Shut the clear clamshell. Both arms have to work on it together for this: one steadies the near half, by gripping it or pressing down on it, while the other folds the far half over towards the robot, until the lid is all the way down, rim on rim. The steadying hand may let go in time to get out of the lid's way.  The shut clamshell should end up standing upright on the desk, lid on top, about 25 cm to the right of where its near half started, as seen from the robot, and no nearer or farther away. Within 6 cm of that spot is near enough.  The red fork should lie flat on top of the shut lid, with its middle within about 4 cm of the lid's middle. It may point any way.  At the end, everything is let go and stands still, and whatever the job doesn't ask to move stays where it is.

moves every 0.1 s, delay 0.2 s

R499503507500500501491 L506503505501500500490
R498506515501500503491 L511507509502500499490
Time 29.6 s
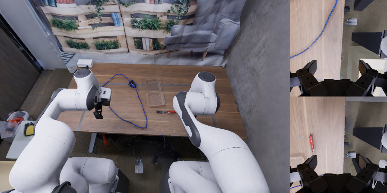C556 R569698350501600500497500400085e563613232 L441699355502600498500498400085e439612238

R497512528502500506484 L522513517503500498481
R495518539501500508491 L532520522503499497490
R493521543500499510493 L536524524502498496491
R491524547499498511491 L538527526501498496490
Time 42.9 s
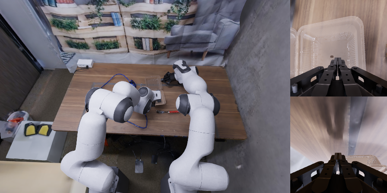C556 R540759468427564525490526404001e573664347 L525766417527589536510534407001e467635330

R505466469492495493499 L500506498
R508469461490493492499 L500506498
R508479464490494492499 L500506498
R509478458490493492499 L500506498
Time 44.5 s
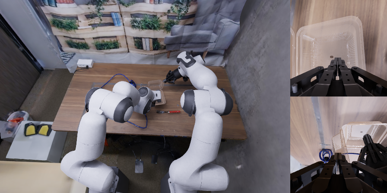C556 R543735443429571499508507401001e573640335 L525766417527589536510534407001e467635330

R506490507498498495499 L498493493
R502488516498498493499 L494480486
R499490523498498492499 L490467480
R497496521497498491499 L489462477
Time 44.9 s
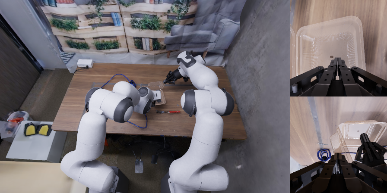C556 R543733441430571498509506401001e572638334 L525766417527589536510534407001e467635330

R490502514497498489499 L482453472
R485506507498498488499 L476449468
R481507502498499486499 L471448465
R481507495499499485499 L465449464498500498499
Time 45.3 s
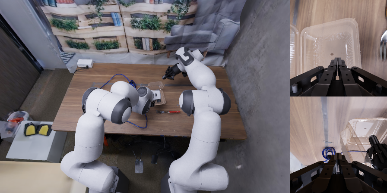C556 R540729448432573498510506401001e571642337 L523761414527589537509535407001e465630326

R483507490500500484499 L461451464497501497499
R486507485500500484499 L457454465497502496499
R494504484500501486499 L463465472497502498499
R500504475500501486499 L465472476497502498499
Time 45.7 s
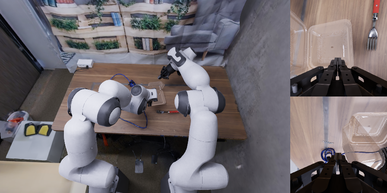C556 R531731449438579497512505401001e566642337 L517749408531588535512533406001e455621320

R507501476500501489499 L472478479497502497499
R508502470500501488499 L474479479496502495499
R510500473499501489499 L475481482497502496499
R508501469500501488499 L470481482496503495499
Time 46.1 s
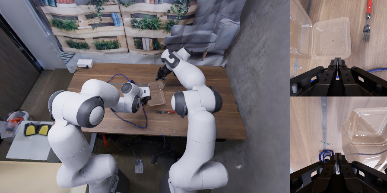C556 R527733447444582497513505401001e562640336 L508741404537587533514530406001e442616314

R508500474500501489499 L475487483496503497499
R508503469500501488499 L471484481495503493499
R508505463500501487499 L467482479494504490499
R508508458500501485499 L463479477493504487499
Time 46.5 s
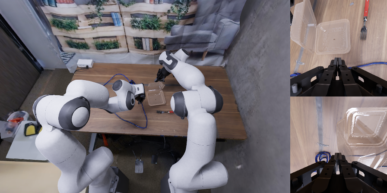C556 R526734443447585497513505401001e560636333 L501734403543585530515526405001e430614309

R509509455501501484499 L460476478492505484499
R509510454501501484499 L461475479492505481499
R511510454501501484499 L466474478492505480499
R512512456501501484499 L472473477493505479499
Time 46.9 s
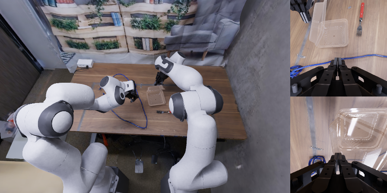C556 R524737436455589498514504401001e558632329 L489727401551583524517518403001e418613301

R513512460502501485499 L477473477494506480499
R513511464502500486499 L482476478495506482499
R513507470502500489499 L489482480496506486499
R514507474501501490499 L493486481496506489499
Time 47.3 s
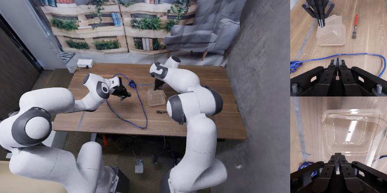C556 R523743428465594498514504401001e554628325 L476719399565574518519507402001e402617293

R514508478501501491499 L496489481497506492499
R514508480501501492499 L497492482497506494499
R513504483501501493499 L500496483498505496499
R513503485501501493499 L503500484499505498499
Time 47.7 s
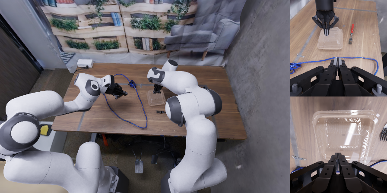C556 R523747424470595499515503401001e553627323 L471713398574566515518502402001e394620288

R513503487501501494499 L506502484499505499499
R512504488501500494499 L507503484499505500499
R512506488501500494499 L507503484499505500499
R511507489501500495499 L507503484499505500499
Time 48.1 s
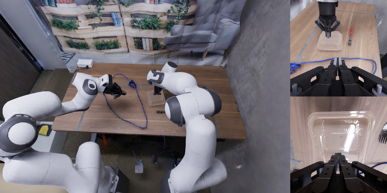C556 R524749422471596499514503401001e552627323 L470712398575564514519500402001e393621287

R511509488501500495499 L505504486500504500499
R511509488501500495499 L502504489
R511508488501500495499 L500504493
R511508488501500495499 L500503496
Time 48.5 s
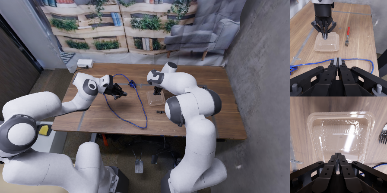C556 R524749422471596499514503401001e552627323 L471712395576564511515500401001e393621287

R511508488501500495499
R511508488501500495499
R511508488501500495499
R511508488501500495499
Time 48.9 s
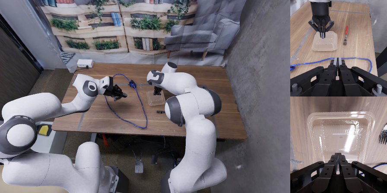C556 R524750422471596499514503401001e552627323 L471713394576564511514500401001e393621286

R511508488501500495499
R511508488501500495499
R511508488501500495499
R511508488501500495499
R511508488501500495499
R511508488501500495499
R511508488501500495499
R511508488501500495499
R511508488501500495499
R511508488501500495499
R511508488501500495499
R511508488501500495499
R510504488501500494514
R508499488500500493507
R497495487500500490535
R486491484499499487524
R473492484500499486540
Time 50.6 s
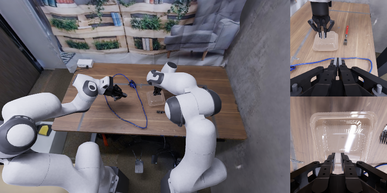C556 R524749423472596500514504401012e552627323 L471713394576564511514500401001e393621286

R464493485500499486532
R470493488500499488521
R476501492500500489509
R483510495500500489500
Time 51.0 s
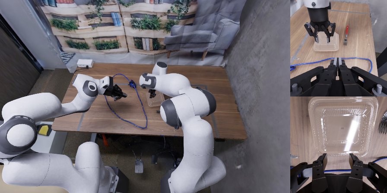C556 R513749420481598499516502401050e547627322 L471713394576564511514500401001e393621286

R496519498500500491500
R505525500500500492500
R518522505500502494500
R527517509501504494500
